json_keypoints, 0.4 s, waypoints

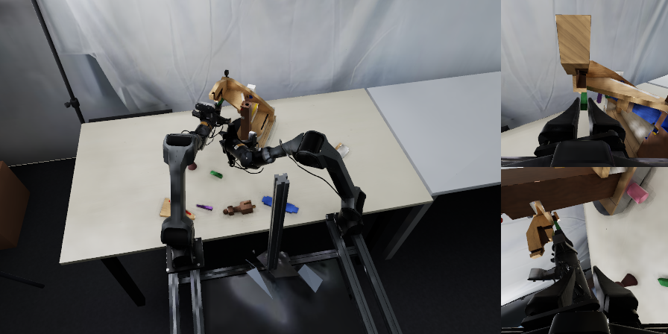R 396 96 148, 88 36 -31, -37 10 -92, 30. L 561 94 166, 88 -48 -5, -48 -88 -1, 11. Camera -560 166 1146, 62 -12 -78, -18 -98 0
{"right": {"points": [290.3, 52.9, 186.0, 405.2, 93.1, 171.7, 386.7, 98.1, 125.3]}, "left": {"points": [456.0, 151.7, 171.8, 553.6, 80.5, 165.4, 568.6, 107.9, 165.7]}}

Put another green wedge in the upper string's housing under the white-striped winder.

{"right": {"points": [290.3, 52.9, 186.0, 405.3, 93.1, 171.8, 386.7, 98.1, 125.2]}, "left": {"points": [464.6, 147.2, 171.4, 564.8, 80.8, 164.9, 574.4, 98.3, 164.7]}}
